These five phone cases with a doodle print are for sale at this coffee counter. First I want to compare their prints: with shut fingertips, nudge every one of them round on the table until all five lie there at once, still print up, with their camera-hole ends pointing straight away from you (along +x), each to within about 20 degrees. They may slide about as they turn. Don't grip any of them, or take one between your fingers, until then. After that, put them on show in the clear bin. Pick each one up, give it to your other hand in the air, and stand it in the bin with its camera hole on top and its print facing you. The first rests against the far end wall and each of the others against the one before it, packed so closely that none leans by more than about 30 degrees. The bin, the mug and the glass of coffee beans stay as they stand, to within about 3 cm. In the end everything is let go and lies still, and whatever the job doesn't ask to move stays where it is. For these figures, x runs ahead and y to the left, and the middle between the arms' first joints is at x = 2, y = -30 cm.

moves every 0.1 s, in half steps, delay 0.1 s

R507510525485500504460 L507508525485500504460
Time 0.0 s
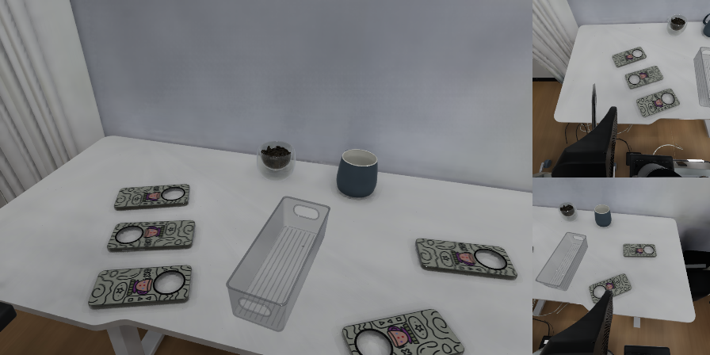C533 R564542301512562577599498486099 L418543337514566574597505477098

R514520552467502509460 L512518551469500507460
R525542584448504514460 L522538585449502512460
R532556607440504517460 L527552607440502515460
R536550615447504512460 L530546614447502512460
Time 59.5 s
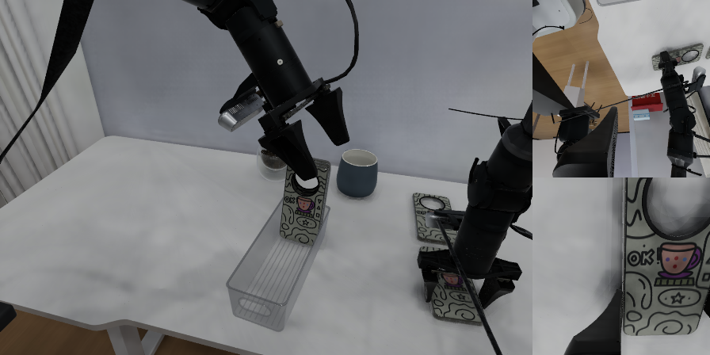C533 R579630357500600501599500483080 L520563356551581471550499586097

R499500498500500500491
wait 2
R498478499
R495456497500496500490
R476424494501480504490
R456402491504464507490
R422392482510438512490
R397388474514420515490
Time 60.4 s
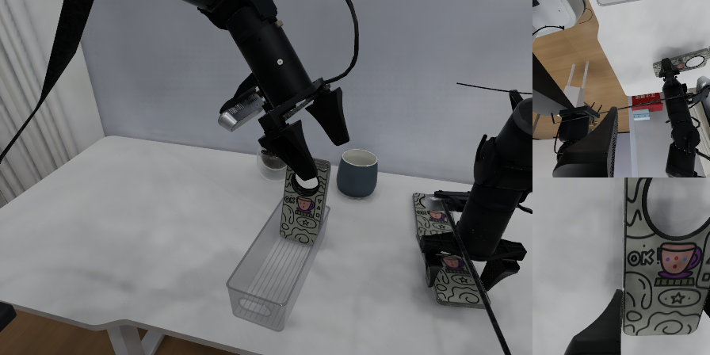C533 R576619357498600504600502494080 L520563356551581471550499586097

R380390463521404517490
R372392457526394518490
R374400450532392518490
R377408445536392517490
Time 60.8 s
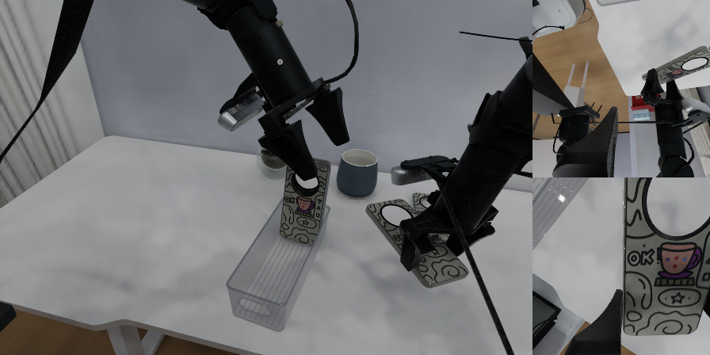C533 R559601352485598512589508545080 L520563356551581471550499586097

R399426449535410513490
R417442456530426510490
R451466472519456507490
R472482483507478504490
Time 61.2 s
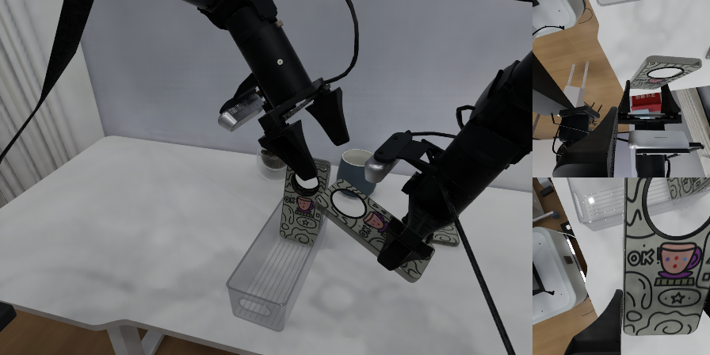C533 R544589346471594519557501582080 L520563356551581471550499586097

R487494489503492503490
R492496492
R492496492
R495496495
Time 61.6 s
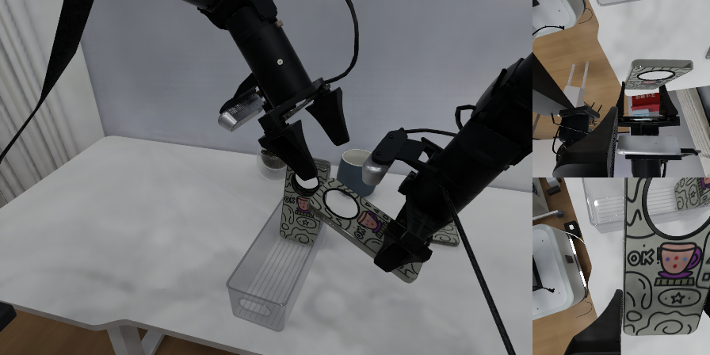C533 R542588345469593520553500585080 L520563356551581471550499586097

R495496495
R495498495
R496500495
hold
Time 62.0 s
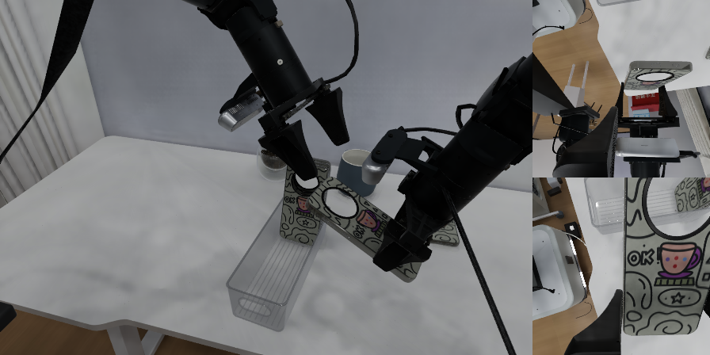C533 R542588344468593520552499585080 L520563356551581471550499586097

hold
hold
hold
R501500502 L502522499
L506544498500502500500
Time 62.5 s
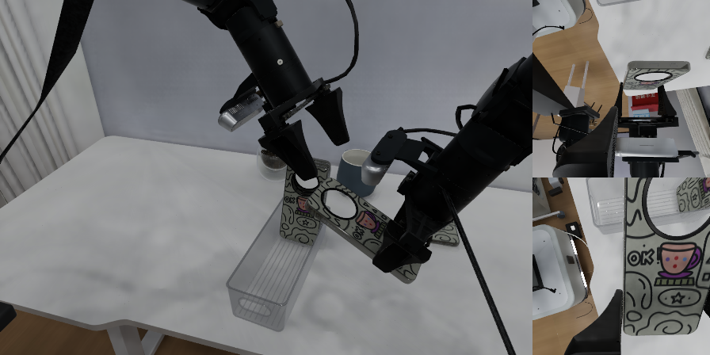C533 R542588344468593520552500585080 L520563356551581471550499586097

L512568497500504500500
L520580497
L528572494
L531562491
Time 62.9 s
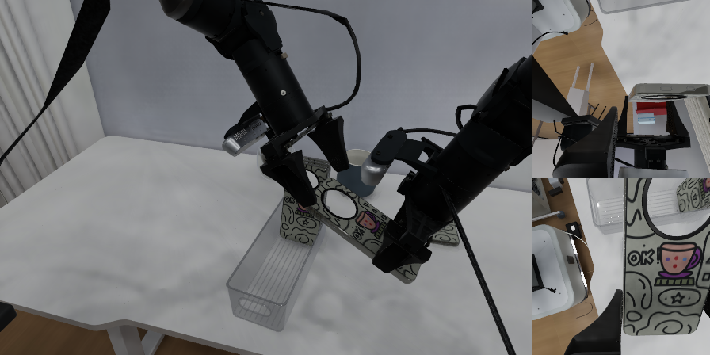C533 R542588344468593520552500585080 L521574354549581468553502585097

L524536496
L515516502
L508502506
L504498507
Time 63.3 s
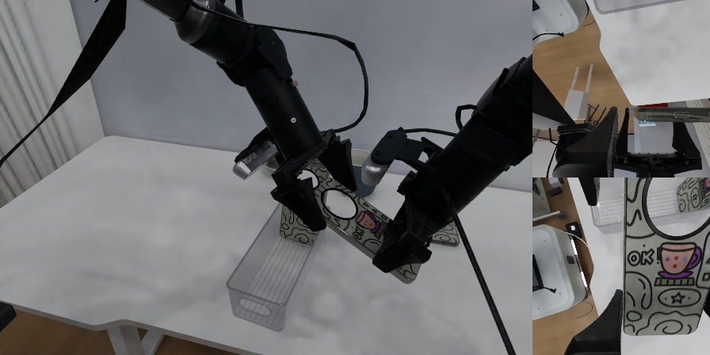C533 R542588344468593520552500585080 L524580352549581468553502585097

L504498507
L504498507
L504498505502500499471
L503500503502500499471
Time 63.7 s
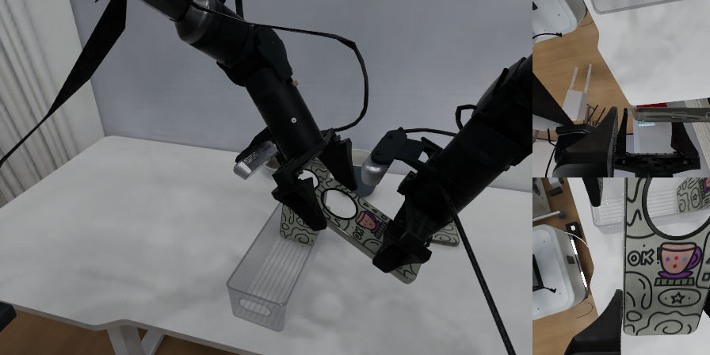C533 R542588344468593520552500585080 L524580353549581469552501585092

L502498501500502500483
L501498502500502500490
L502498499500502500490
L500498500500502500490
R501498502499502498520
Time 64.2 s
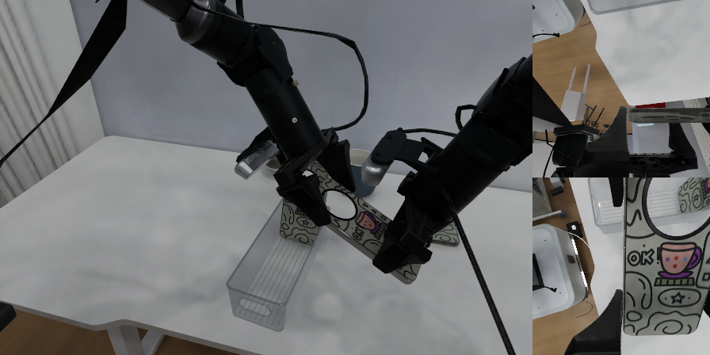C533 R541588344467593519551500586080 L524580353550581470552500585080

R501498502500500500520
R500500500500500500514
hold
hold
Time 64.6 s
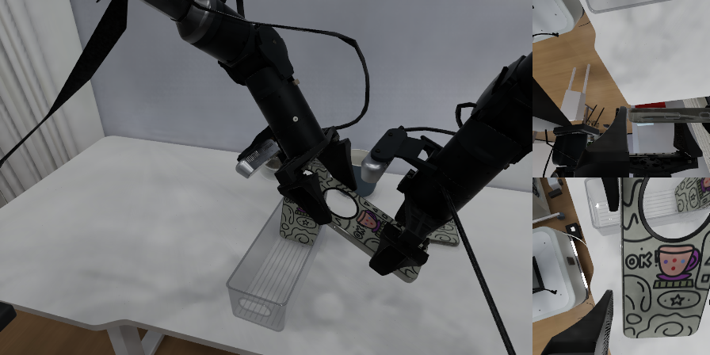C533 R542588344468593520553500585098 L525580353550581470552500585080

hold
hold
R509478493
R515456487
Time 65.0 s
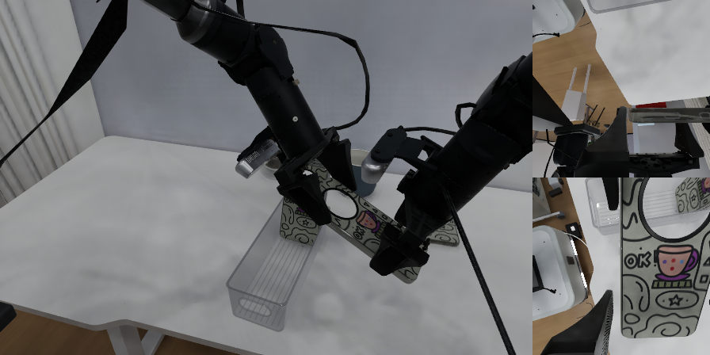C533 R542587344468592520552500585098 L525580353550581469553500585080

R524432483 L496486507511510501490
R531420483 L494470514521522500490
R542438493496506499500 L486468533544544502490
R549464503493510498500 L480468549561562504490
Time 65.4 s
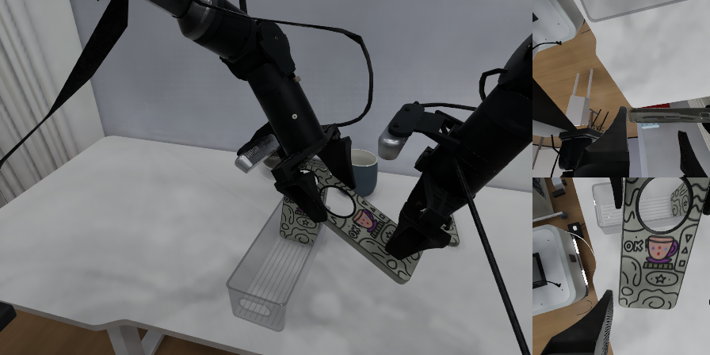C533 R545577342467592520551499586098 L524579355546584471559496581080

R561488533491524496500 L475474573577582510490
R570500557489534497500 L469482592587592515490
R584518593482552497500 L469486606591598522490
R592532616478564496500 L471492614590598527490
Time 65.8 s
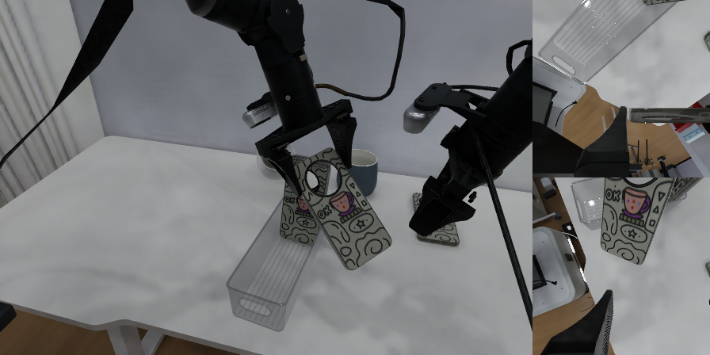C533 R554575349471594520561502579098 L519576366532594490588474540080

R595548627478574494500 L477496612584594533490
R594558630479578493500 L480498609579590536490
R590572624483580492500 L489510588562572530490
R586580623486580494500 L498518569548556524490
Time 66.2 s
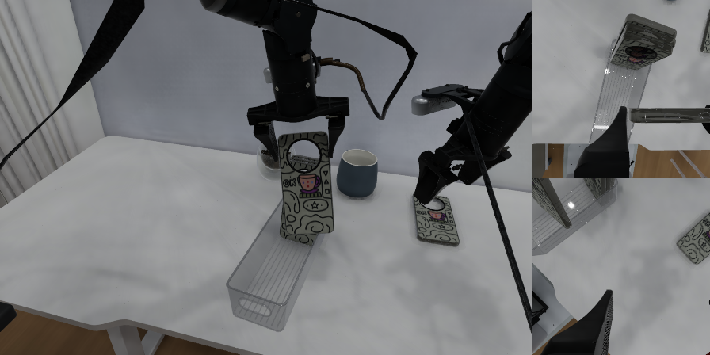C533 R568583370482597518586507550098 L514576383517597519597487481080

R583594618490582492500 L507514542530532510490
R580602615493582491500 L510506520515516502490
R570612601498578492500 L510500508508506498490
R565616592500574492500 L509498504505504496490
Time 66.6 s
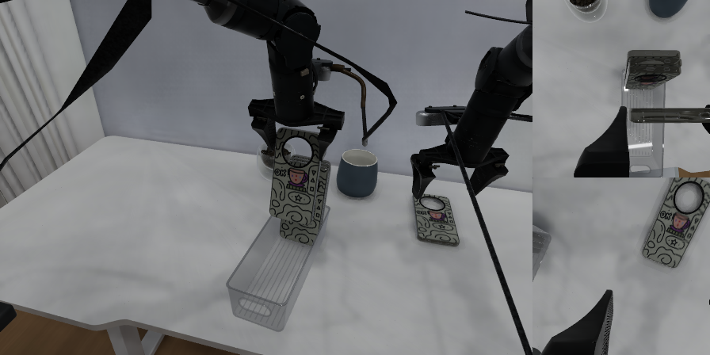C533 R580599389494599516600505508098 L514578390513594531593500462080

R548600570502558493500 L509500504503504497490
R535584552505544495500 L509500504
R521546530505526496500 L507500502
R514518519506512498500 L504500501
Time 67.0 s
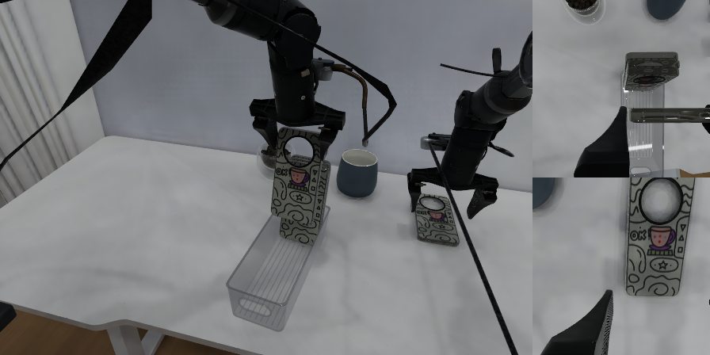C533 R587617399503599515597501478098 L514578390514594531592500461080

R510500512506506498500
R510494512
R507496510
R507496509
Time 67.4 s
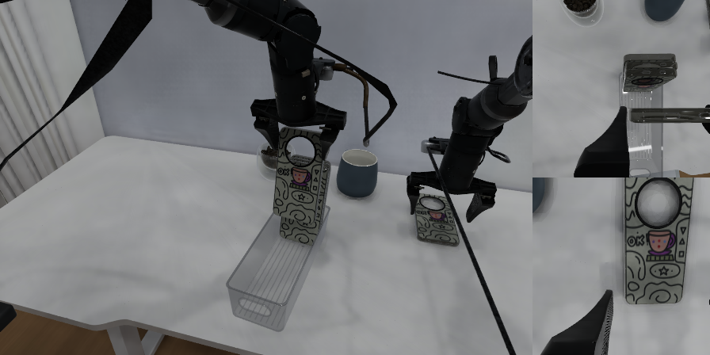C533 R587618400503599516597501475098 L515578390515594532592499461080

R506496507
R503498503
hold
hold
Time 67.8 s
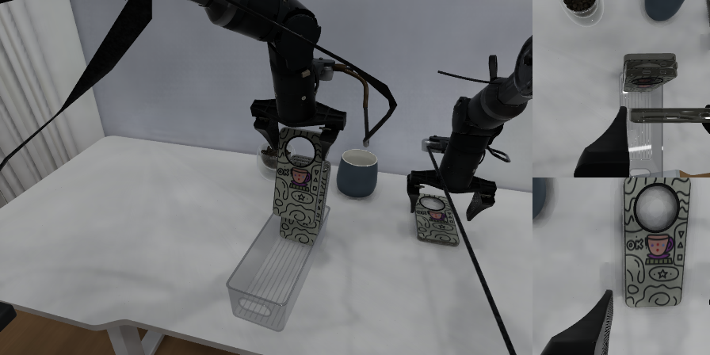C533 R587618400504598517597501474098 L515578390515594532592499461080

hold
hold
R501514502 L501516504502500499490
R504530505 L504532507
R505550509 L508556512503500497490
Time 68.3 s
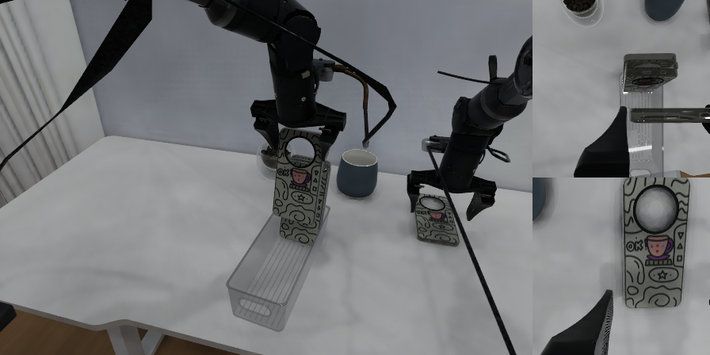C533 R588619401504598518597500474098 L515579390515594532592499460080

R505566509 L509574518503500497490
R504560507 L509580525
R504550505 L509578531
R503528503 L506562528
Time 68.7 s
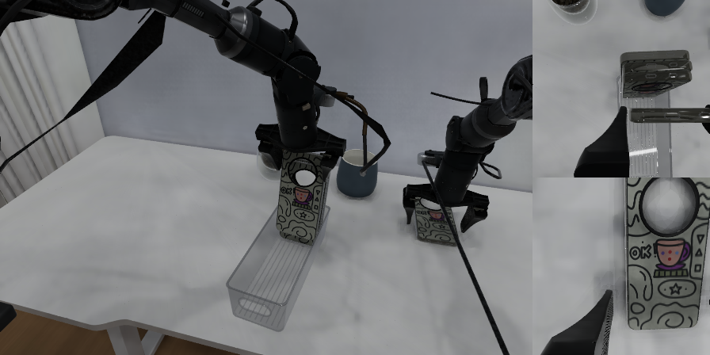C533 R588628402504598517597500474098 L516591392516593533591500458080

R503512503 L507546525
R502504501 L507520519503496495490
R502502501 L506502515503496495490
R502504499 L504494513503496495490
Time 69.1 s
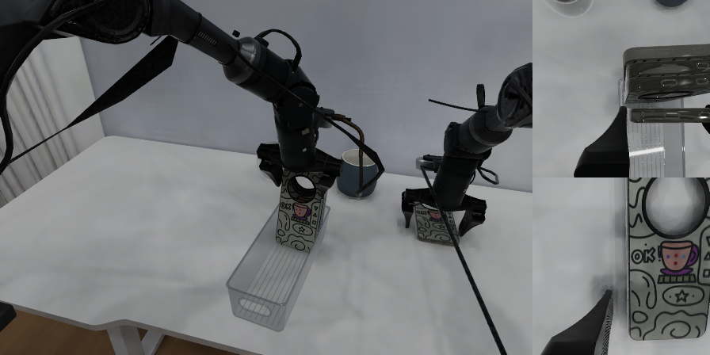C533 R588630403504598518597500474098 L517599394515593533591500458080

R502504499 L501494510
R503504497498500501471 L501494510
R501502498498500501471 L501496510
R501502498498500501484 L500496508
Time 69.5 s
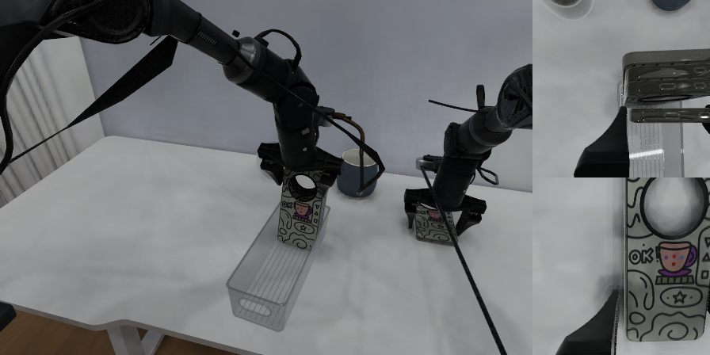C533 R588630403504598518597500474083 L517599395516593534591500459080

R499500498498500501491 L502496506
R499500498498500501491
R499500498498500501491
L500500500500500500520
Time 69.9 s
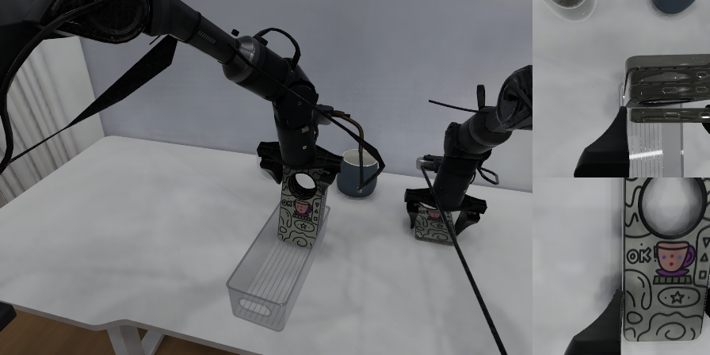C533 R588630403504598518597500474080 L517598396516593534591499460080

L500500500500500500520
L500500500500500500513
hold
hold
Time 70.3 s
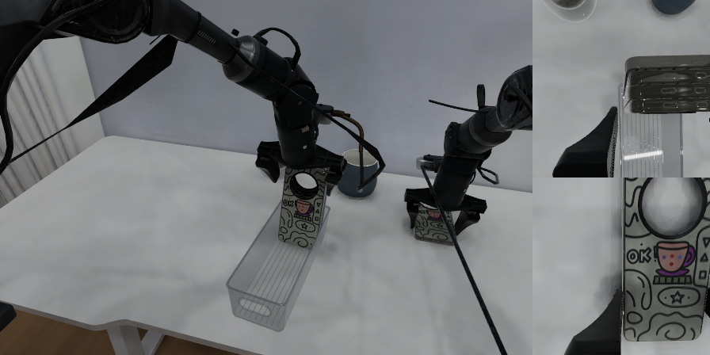C533 R588630403504598517597500474080 L517598396516593534592499460097

hold
R499478498
R499456496
R487430485501486502490 L496480493
R475408478501472504490 L494458487
R453396457502448506490 L490444478498496501500
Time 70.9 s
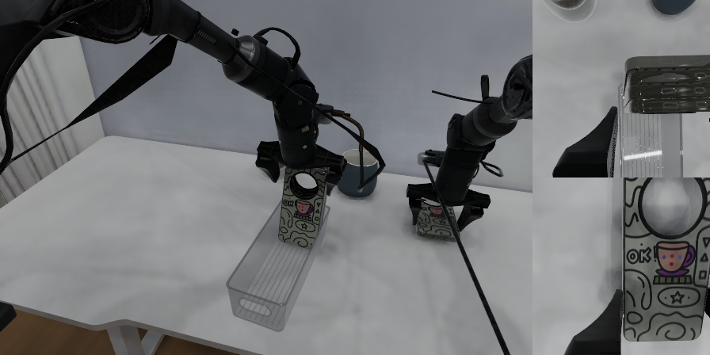C533 R588624401503599516597500477080 L517597396516592535592499460097

R433390438503432510490 L485436469494494500500
R416394415505420511490 L479454456482478495500
R407398405510414512490 L475474447470464490500
R403408398513414511490 L474486435452440484500
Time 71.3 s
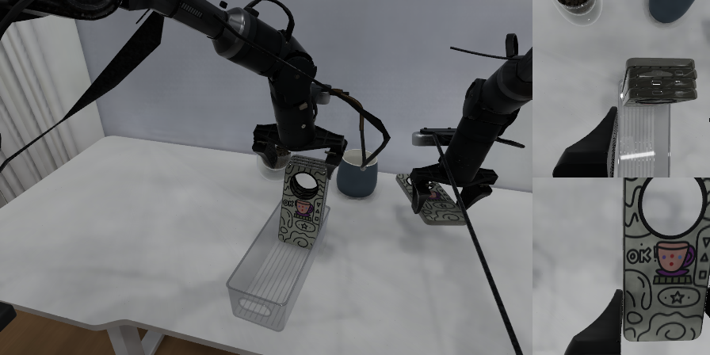C533 R579607390492599515599506512080 L516588393517593533594495465097

R398416395519414509490 L473488426440424477500
R397428391523416508490 L481478422427410475500
R396436388527418507490 L488470418419404471500
R400448393526424505490 L500458419415404472500
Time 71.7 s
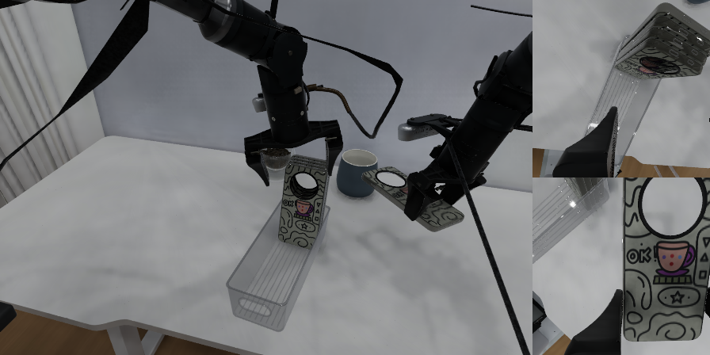C533 R564594371478596515582510556080 L513586383520597512597478510097

R401458399526432503490 L513446420413408470500
R413470425521450502490 L523434427411416473500
R422480449517464502490 L531426431411422473500
R450488477513482501490 L528434444425438477500
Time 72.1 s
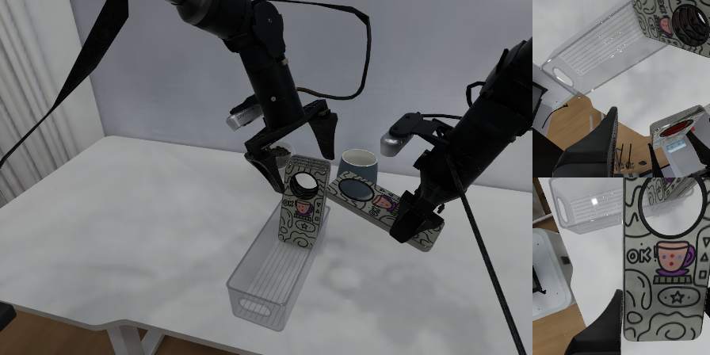C533 R549587355469594517556504582080 L516579373538591484573481566097

R473494493508492500490 L526442458438452480500
R489496499 L514464469461474488500
R494496500 L504478476478490494500
R493496498 L499488480489498497500
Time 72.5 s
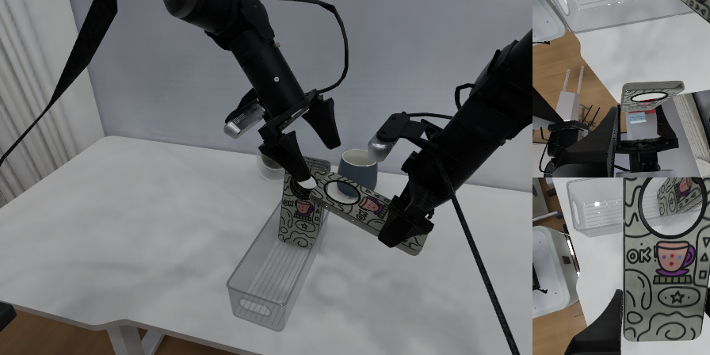C533 R546587353468593518552502585080 L520572369553580472551496586097

R493496498 L497490482493502498500
R496498499 L498490484494502500500
L498490486494502500500
L497492488
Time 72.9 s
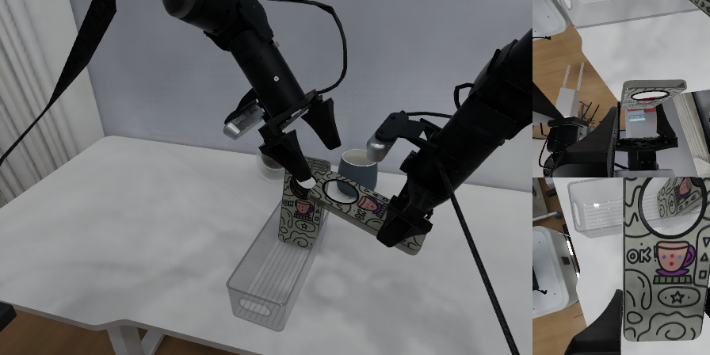C533 R545586353468593519552501585080 L520571368553580471550498586097

L499494490
L498496494
hold
hold
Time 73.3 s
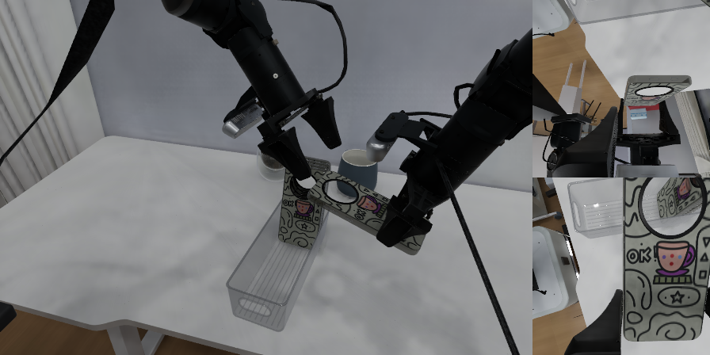C533 R545586353468593519552501585080 L520570367553579469551499586097

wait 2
L509516495
L516530491500502500500
L527548484
L536564482500504500500
L537566484
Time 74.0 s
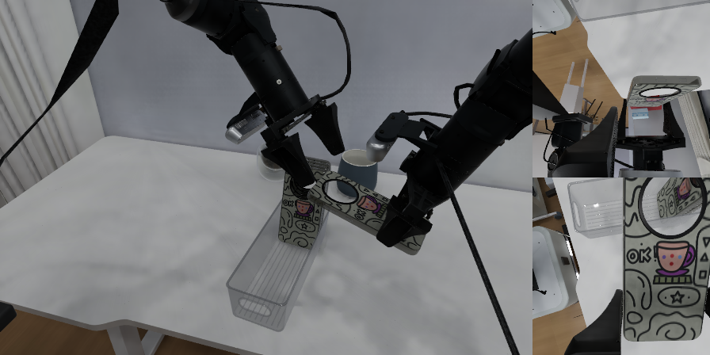C533 R545586353468593519552501585080 L522573365553578467552501586097

L536558486
L526538495
L518524499
L512514505
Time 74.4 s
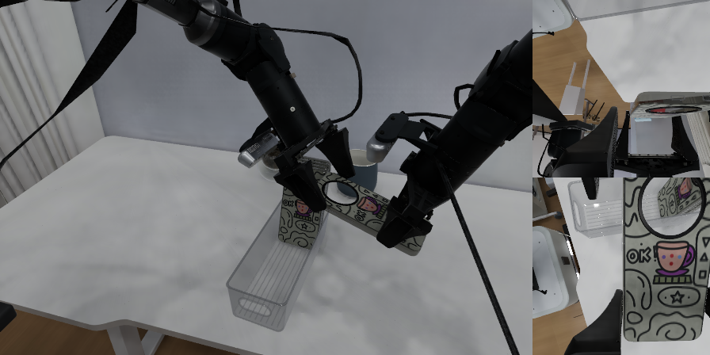C533 R545586353468593519552501585080 L525580362552578466552502585097

L510510506
L510510506
L508510506
L507508504504500499471
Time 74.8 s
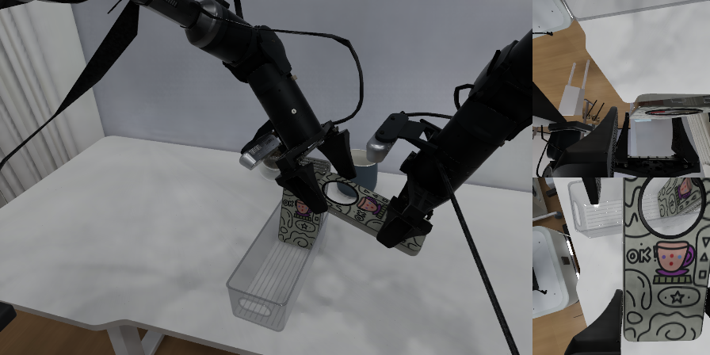C533 R545586353468593519552501585080 L526581362552579466553502585097

L505504503502500499471
L502500499502502499483
L501500498500502500490
L501500498500502500490
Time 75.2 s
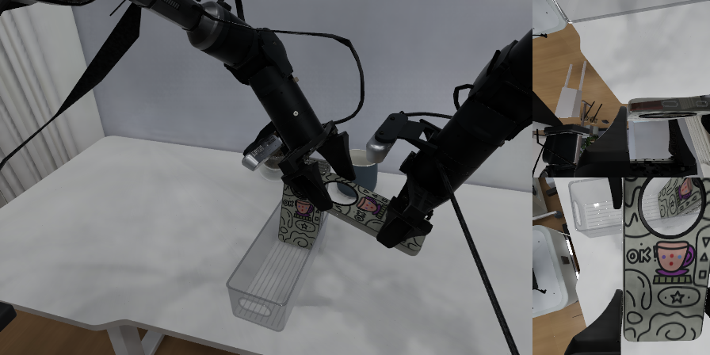C533 R545586353468593519551500586080 L527581363553579468552500585079

L499500498500502500490
R500500500500500500520
R500500500500500500520 L499500496
R500500500500500500514
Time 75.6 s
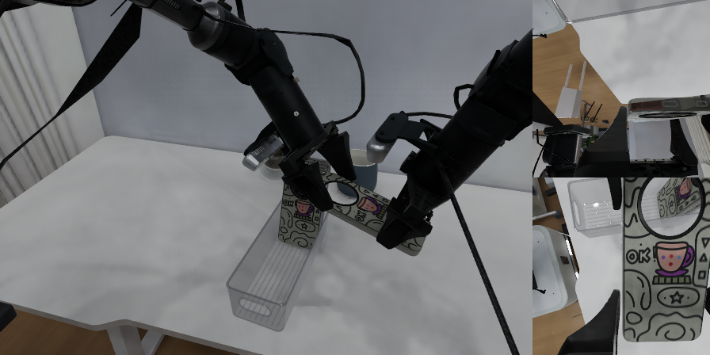C533 R545586353468593519551500586091 L527582363553579468552499585079

R500500500
hold
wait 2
R507476496
R516452489
